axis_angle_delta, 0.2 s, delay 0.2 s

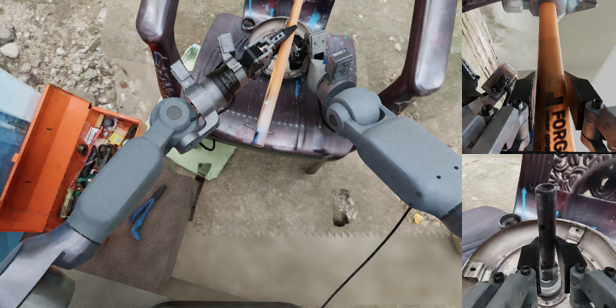R 743 -156 33, 84 34 -41, 37 -93 -2, 15. L 645 -125 193, 61 -79 7, -7 4 100, 25. Camera 300 2 709, 19 -1 -98, 0 -100 1

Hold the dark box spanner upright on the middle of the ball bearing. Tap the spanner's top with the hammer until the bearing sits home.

right position: -0.2 0.1 -0.1; rotation: -0.19 0.55 0.81 0.4; gripper: 1.4
left position: 0.0 0.0 0.0; rotation: -0.97 -0.09 -0.21 0.1; gripper: 0.0
